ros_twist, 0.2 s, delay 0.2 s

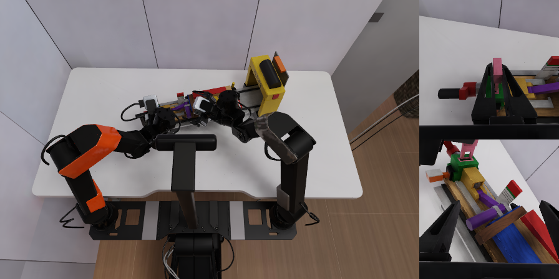R 354 15 136, 50 82 -28, 84 -38 39, 97. L 353 141 145, 94 21 -28, 23 -97 3, 10. Camera -178 -37 896, 46 -2 -89, -1 -100 2

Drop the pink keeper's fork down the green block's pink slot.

right_twist: {linear: {x: 0.000, y: 0.000, z: 0.000}, angular: {x: 0.00, y: 0.00, z: 0.00}}
right_gripper: {position: 0.097}
left_twist: {linear: {x: 0.000, y: -0.001, z: -0.021}, angular: {x: 0.00, y: 0.00, z: 0.00}}
left_gripper: {position: 0.000}
